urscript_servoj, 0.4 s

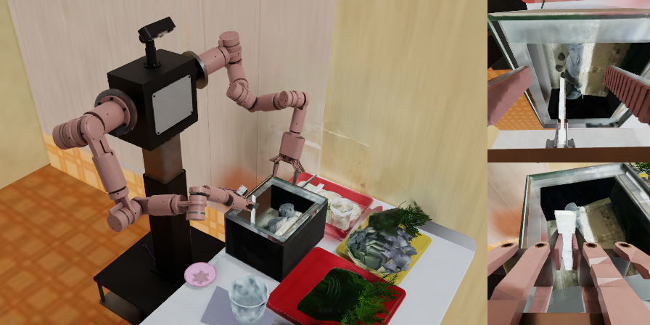R joints -65 88 98 -88 55 89 -58, 451 -60 223, 14 77 -62, 97 -22 -5, 10. L joints -2 123 -138 -43 28 112 -111, 477 112 235, -2 -31 -95, 100 -6 0, 81. Camera 1201 -1240 1365, -46 69 -56, 83 56 0
servoj([-1.1371, 1.5380, 1.7112, -1.5299, 0.9672, 1.5604, -1.0147]) # right
rq_move(223) # right
servoj([-0.0356, 2.1524, -2.4096, -0.7471, 0.4891, 1.9483, -1.9433]) # left
rq_move(2) # left

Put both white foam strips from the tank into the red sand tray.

servoj([-1.1276, 1.5264, 1.7267, -1.5691, 0.9769, 1.6002, -0.9803]) # right
rq_move(255) # right
servoj([-0.0364, 2.1466, -2.4090, -0.7451, 0.4880, 1.9503, -1.9372]) # left
rq_move(1) # left
